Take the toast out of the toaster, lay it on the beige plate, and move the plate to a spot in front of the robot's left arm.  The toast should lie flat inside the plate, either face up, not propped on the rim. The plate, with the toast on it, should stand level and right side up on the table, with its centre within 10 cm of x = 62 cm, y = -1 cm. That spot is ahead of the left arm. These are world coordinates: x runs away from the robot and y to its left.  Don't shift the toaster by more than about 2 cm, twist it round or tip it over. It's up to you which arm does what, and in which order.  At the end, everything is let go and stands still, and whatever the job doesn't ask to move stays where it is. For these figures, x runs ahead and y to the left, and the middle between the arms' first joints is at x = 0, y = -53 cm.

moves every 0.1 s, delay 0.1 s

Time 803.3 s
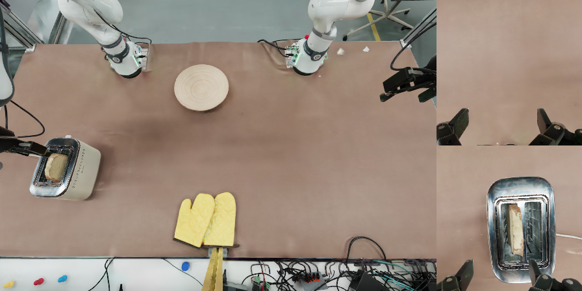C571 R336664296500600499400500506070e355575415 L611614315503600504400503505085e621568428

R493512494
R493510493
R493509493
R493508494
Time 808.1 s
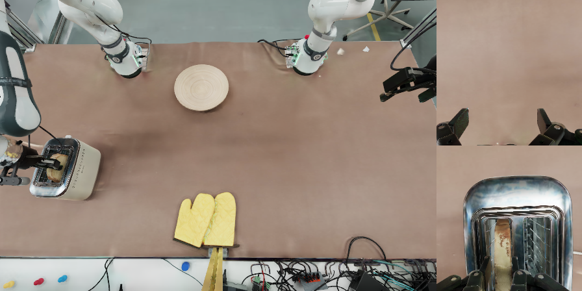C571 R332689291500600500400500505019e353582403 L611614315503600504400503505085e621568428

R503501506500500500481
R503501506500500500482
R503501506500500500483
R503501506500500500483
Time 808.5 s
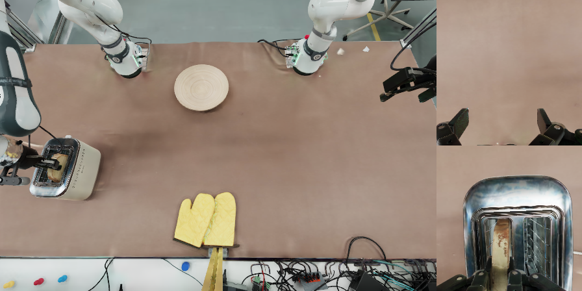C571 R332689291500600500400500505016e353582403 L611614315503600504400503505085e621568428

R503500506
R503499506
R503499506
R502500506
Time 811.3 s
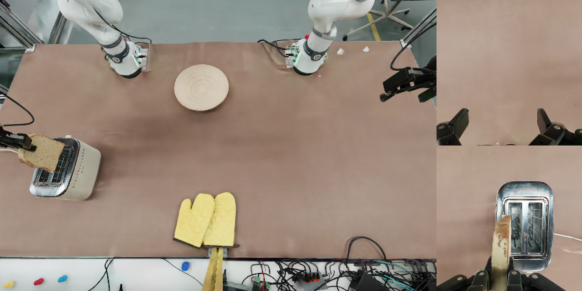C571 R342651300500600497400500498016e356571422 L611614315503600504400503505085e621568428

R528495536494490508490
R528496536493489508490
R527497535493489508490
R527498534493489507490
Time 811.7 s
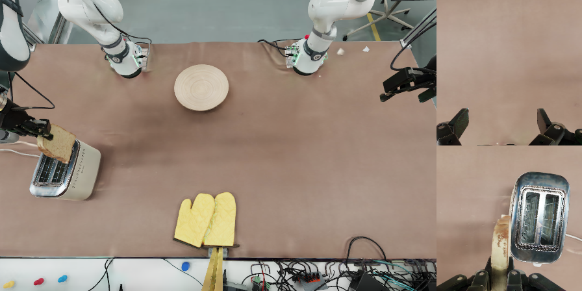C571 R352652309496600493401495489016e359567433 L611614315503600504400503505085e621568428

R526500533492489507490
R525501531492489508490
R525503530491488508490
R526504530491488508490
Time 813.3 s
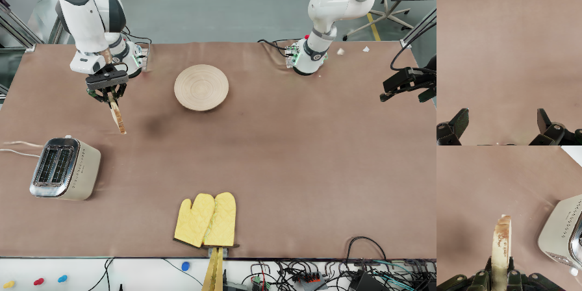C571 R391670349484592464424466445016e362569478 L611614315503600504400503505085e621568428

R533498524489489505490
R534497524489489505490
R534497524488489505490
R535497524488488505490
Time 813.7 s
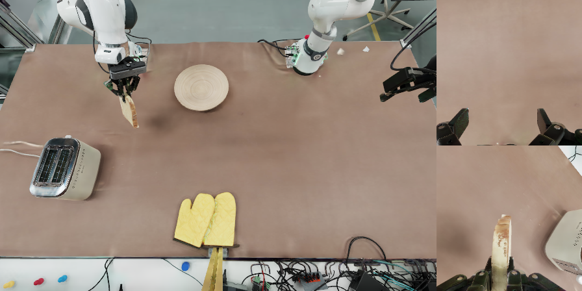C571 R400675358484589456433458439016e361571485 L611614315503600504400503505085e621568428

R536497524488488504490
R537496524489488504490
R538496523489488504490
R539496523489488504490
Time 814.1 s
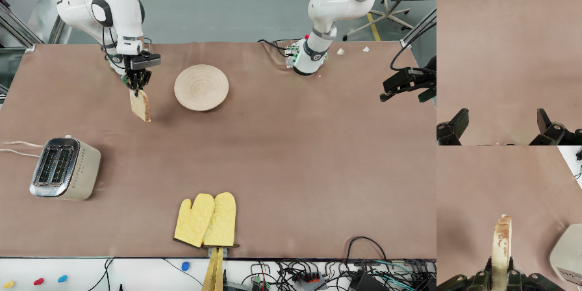C571 R410680369485584448446449433015e360574491 L611614315503600504400503505085e621568428

R541496523488487503490
R542496524488487503490
R542497525489487503490
R543496525489487503490e496506510
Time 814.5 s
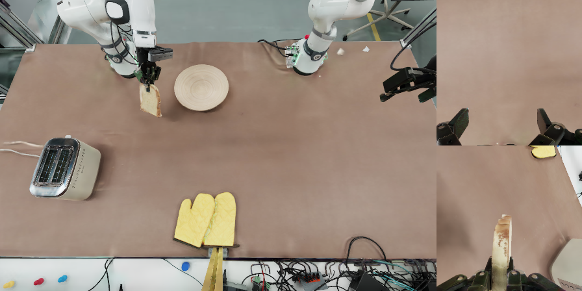C571 R419684377487580441456442431015e360576494 L611614315503600504400503505085e621568428

R545496525489487503490
R547497526489486502490
R549499528490486502490
R551500529491486502490
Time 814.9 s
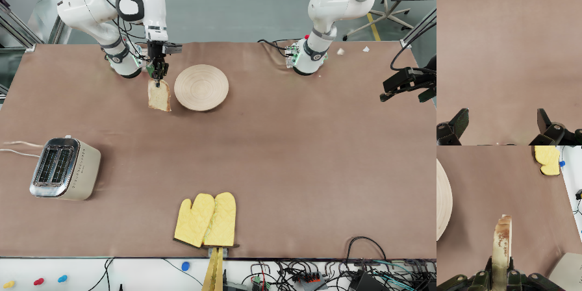C571 R428688386491573433471433431015e361578498 L611614315503600504400503505085e621568428

R553500529491486502490
R556500529492486501490
R557501529493486501490e516500499
R558502530493486501490e518500498
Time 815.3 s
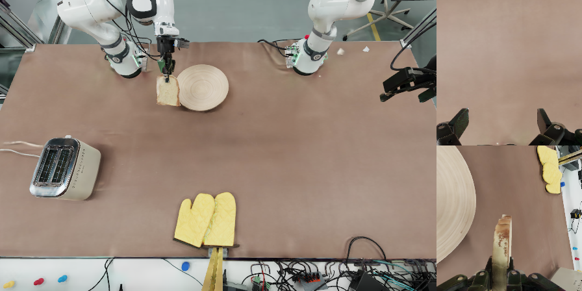C571 R435692394495568427483427434015e362580501 L611614315503600504400503505085e621568428

R559504532494486501490
R560507535495486501490
R561508537496486501490
R562508538497486501490
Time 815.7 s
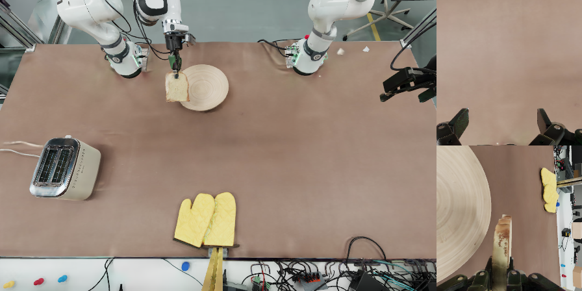C571 R446696403503560420498420440015e367583504 L611614315503600504400503505085e621568428

R560508537497487501490
R557508535498488500490
R548503528499491499490
R544503524499494497490
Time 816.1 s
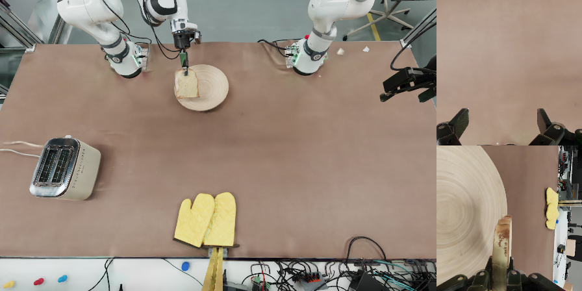C571 R455701410508558419509419443015e373586506 L611614315503600504400503505085e621568428

R540503521500495496490
R539504520500496496490
R536500517500496495490
R535498516500497494490
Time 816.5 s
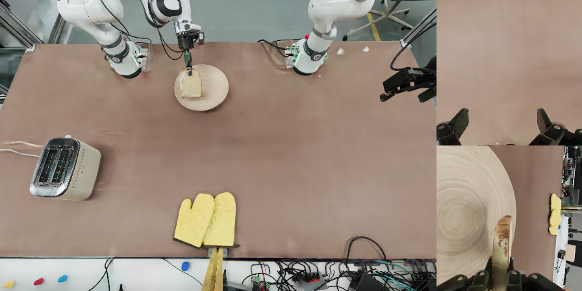C571 R458706413508558419512419443015e377588507 L611614315503600504400503505085e621568428

R535496515500497494490
R535497515500497494490
R535497515499497494490
R534496515499497493490
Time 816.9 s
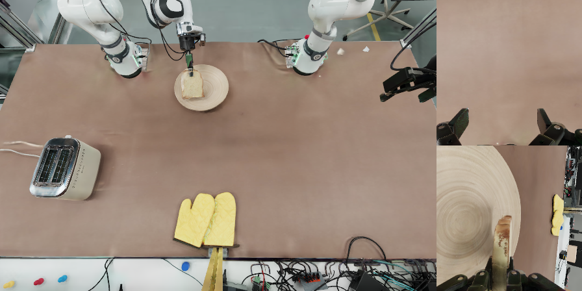C571 R459708414508558419513419443015e380588507 L611614315503600504400503505085e621568428

R534495515499497493490
R535494514499497493490e507504502
R534492513499497493490e505504502
R534490512499497493490
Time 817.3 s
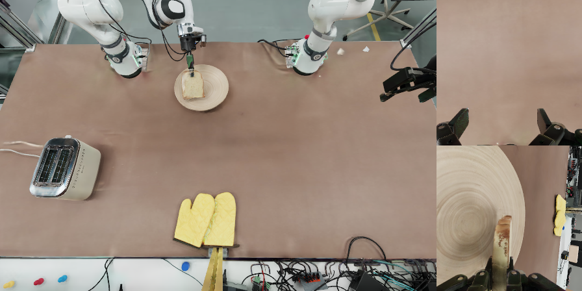C571 R459710415508559419512419442015e381589507 L611614315503600504400503505085e621568428

R533489511499497494490
R533488511499496494490
R532488512499496494490
R532488512499496494490
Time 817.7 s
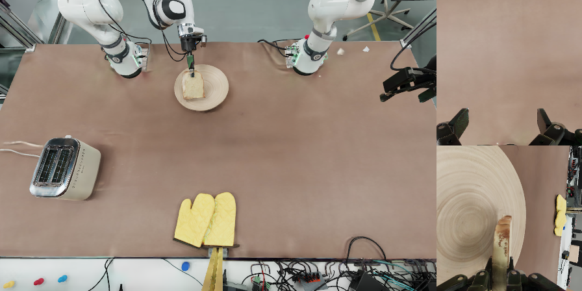C571 R460710415508559419512419442015e382589507 L611614315503600504400503505085e621568428

R532488512499497493490
R532488512499497493490
R532488512499497493490
R532488512499496494490
R532488512499496494490
R528490510499497495490
R523491508499498495490
R521492507499498495490
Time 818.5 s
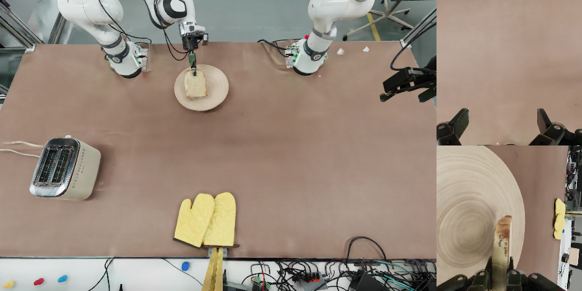C571 R463710416510559420511419442015e382589507 L611614315503600504400503505085e621568428

R520492507499498496490
R520492507499498496490
R520492507499498496490
R520492507499498496490
R520492507499498496490
R520492507499498496490
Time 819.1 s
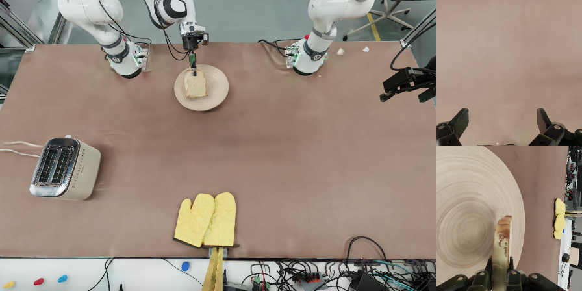C571 R463709417510559420511419442015e382589507 L611614315503600504400503505085e621568428

R518493505499498496490
R512495503499499498490
R506497500
R502498499
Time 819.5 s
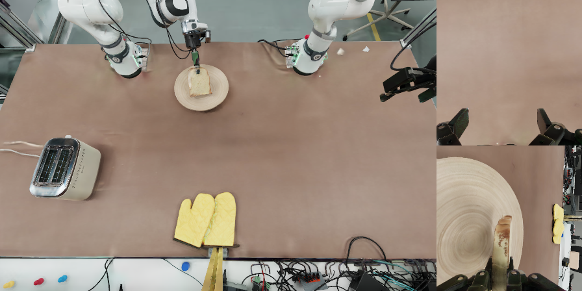C571 R468708418513558420509419443015e382589507 L611614315503600504400503505085e621568428

R501498499
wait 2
R501500500 L497503502
R501502500 L494506505500501502500
R501508500 L486515511501501504500
R501512500 L477523517501502507500
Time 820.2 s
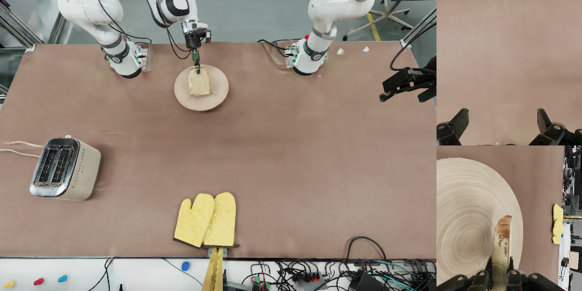C571 R467708418513558419510418443015e383590507 L611615315502600505400502505085e621568429

R501516501 L471529523501503509500
R502517502502499499490 L469531529501503510500
R503518503504499499540 L469530533500503510495
R503517504507499500540 L470530534500504510495
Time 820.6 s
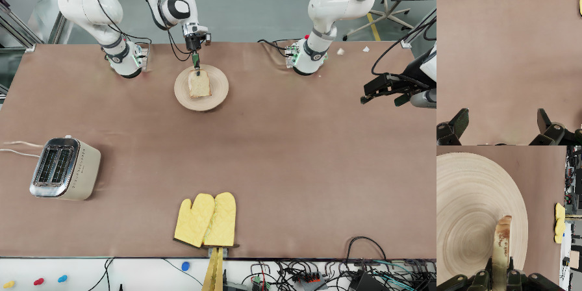C571 R467713418512558420510419443015e386592508 L602624320493599508400493506085e621567432

R503517506509500500540 L471530535500504510494
R502517507510500500533 L471530534500504510500
R501518509511500501521 L470530533500503510500
R500518511512500501508 L470530533499503510500
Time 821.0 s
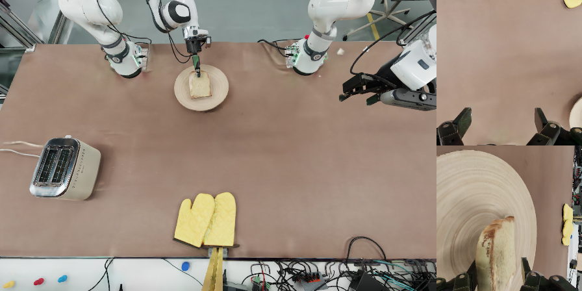C571 R467718418512562422511421439059e389593507 L593634327484598510402483509079e620566439

R500515515514500502500 L470530532499503510500
R499511519515500502500 L470530532499504510500
R498505524516500502500 L470530532499504510495
R497501529516500503500 L470530532499503510495
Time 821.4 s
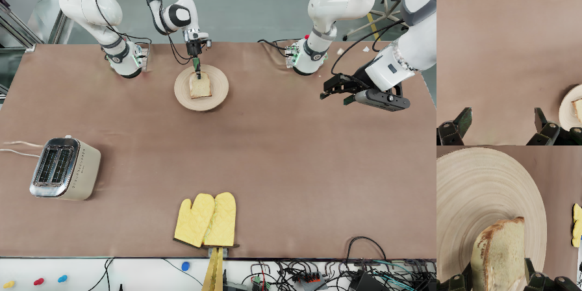C571 R467721419512566426511425435059e391592505 L585642334477596512404475511079e620565444

R495497532517500503500 L470529531499503510494
R493493532516500504500 L471529531499503510500
R490484533514501504500 L471528531499503511500
R487477536513501504500 L471528530499503511500
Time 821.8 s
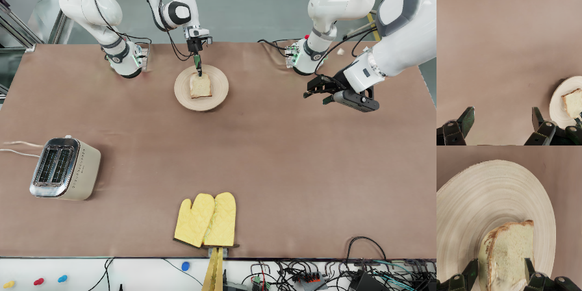C571 R469719425512572432511431429059e388585498 L574653342467593515407465513073e619565447

R485471539511500504500 L471527530499503510500
R481470541510500504500 L471527529499503510500
R475472538509499505500 L470527529499503510495
R471475533509499506500 L471527529499502510495
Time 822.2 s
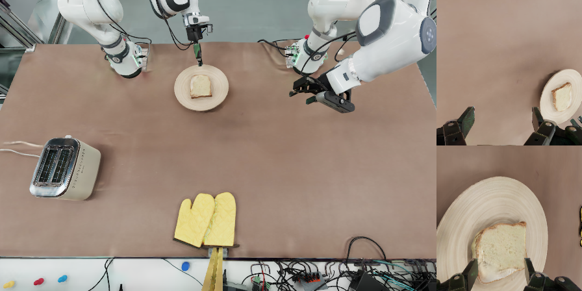C571 R470708432513573433508432427059e379577491 L567661348459590518411457515073e619565449

R466477524509499507500 L471527529499502510494
R463479517508499507500 L471527528499502511500
R460480509507499507500 L471527528499502511500
R459477503505499506500 L471528527499502510500
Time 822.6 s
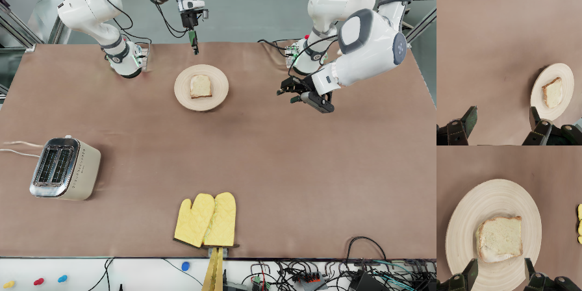C571 R465696438513576437509436424059e363571484 L557670356451585521416448516067e619565449

R460471497502498505500 L471529526499502510500
R460467494500498504500 L470530525499503510500
R459466493500498504500 L470532524500503510495
R458467492500498504500 L470533523500503510495
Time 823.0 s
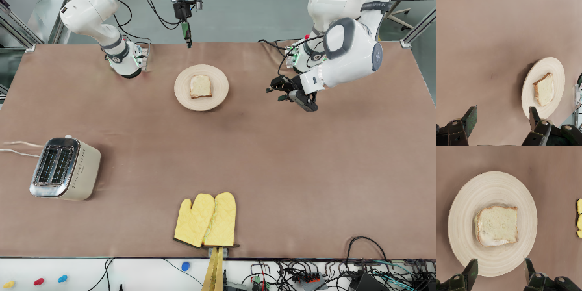C571 R457683439512578438509437423059e345573484 L548679365442578523423438518067e618565447

R459472492501498504500 L470533522500502510493
R461477493502498504500 L470533521500502510500
R466488494502498505500 L470533522501502509500
R471497496503498505500 L470533522501503509500
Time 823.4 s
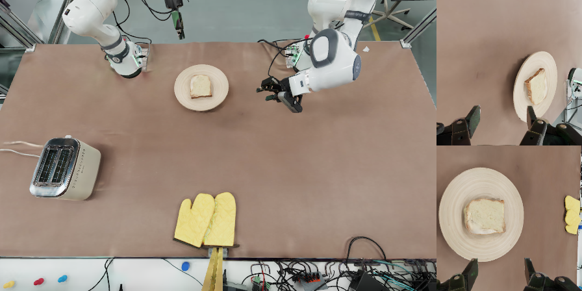C571 R450671437513576437508436424059e330577486 L539689372435572526430431518060e616566441

R477507497503498506500 L469533522500503509500
R480513498504498507500 L469533522500502509500
R483516499504498507500 L470534522500502509500
R484517499504498507500 L470534523500502509500
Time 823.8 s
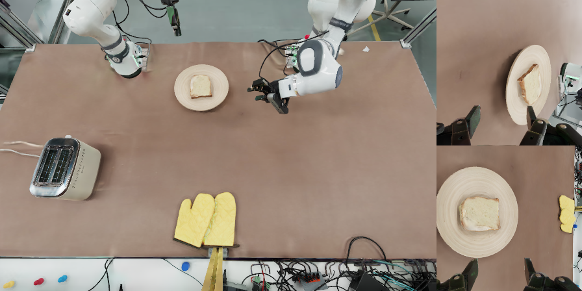C571 R448668436514576436507435425059e325580486 L531697378430566529437425519060e613568434

R484517500504498507500e498497491 L471534522500502509494
R484517500504498507500e498497491 L470534522501502509494
R484517500504498507500 L478524514500502507494
R484517499504498507500 L478522510500501506500
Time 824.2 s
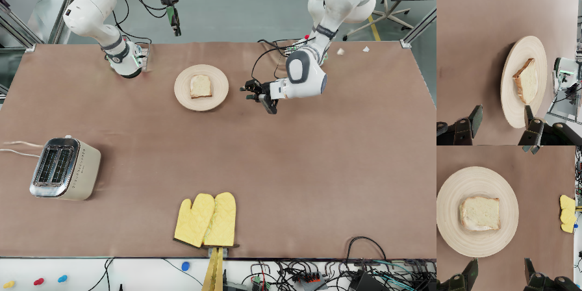C571 R448668437514576437507435424059e325580485 L522707388425558533445418519054e608571424

R485517499504498507500 L478519507499501506500
R488515500503498506500 L477517508499501506500
R490513501503498506500 L481513506499501505500
R491511501503498505500 L483512505499500504500
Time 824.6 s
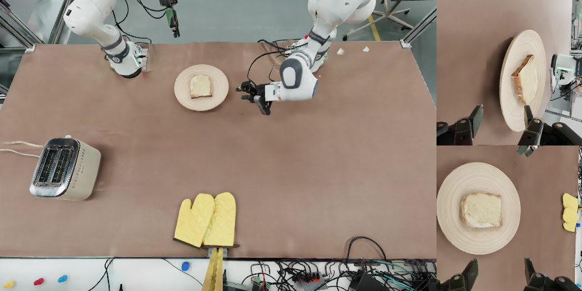C571 R447670436513577437509436424059e324580485 L518712391423554534450416519054e605575417

R491511501503498505500 L485510504499500504500
R491511501503498505500 L486509504499500504500
R491511501503498505500 L487509504499500504500
R491511500502498505500 L487508504499500504500
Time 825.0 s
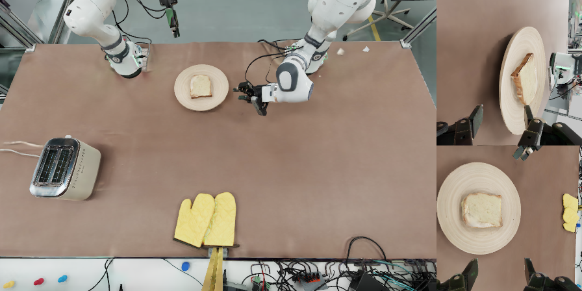C571 R446670436513577437510436424059e324580484 L515715392422552535452414519054e603577413

R493510501502499504500 L488506503499500503500
R495508501502500503500 L488505503499500503500
R497506502 L488505503499500503500
R498505502 L489504503499500503500
